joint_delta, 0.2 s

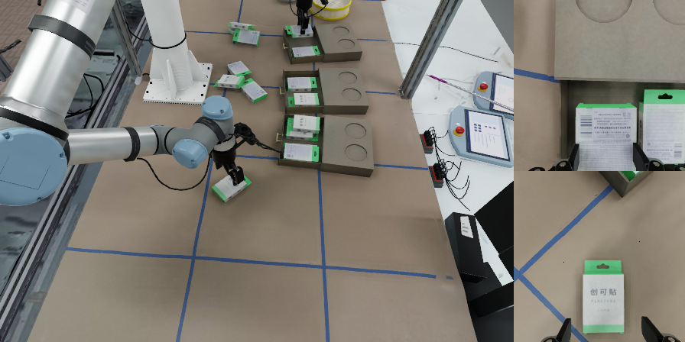R joints 35 -115 116 -51 112 19, 276 -546 81, 2 1 -100, 71 -70 0, 87. L joints -47 -114 -91 -101 -121 -65, 533 341 78, 0 0 -100, 19 -98 0, 66. Camera 410 -1151 985, -3 57 -82, 100 6 0

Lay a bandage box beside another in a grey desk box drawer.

R490509481512494508501 L497495521486498503499
